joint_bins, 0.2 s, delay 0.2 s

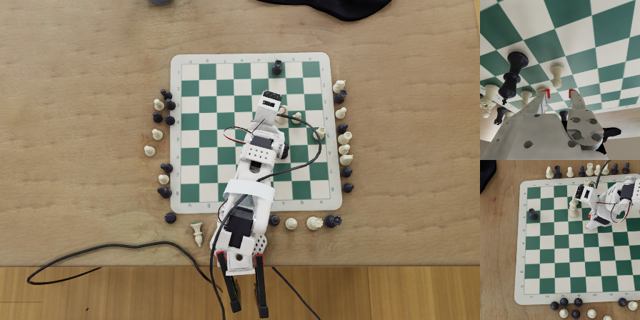R joints 19 -20 48 36 -270, 198 -63 47, 42 -14 -90, 37 93 2, 24. Camera 1 0 715, 20 -2 -98, -7 -100 1

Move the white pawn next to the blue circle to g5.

128 128 129 127 128 53
